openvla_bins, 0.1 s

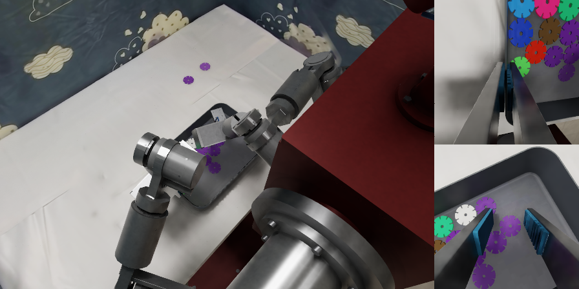R -1 -28 864, -18 4 98, 94 -29 18, 40. L -92 110 785, 5 34 94, 67 -71 22, 2. Camera 761, 0 -51 -86

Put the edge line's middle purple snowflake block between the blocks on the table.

128 128 127 128 128 128 136 128 128 128 128 128 128 0
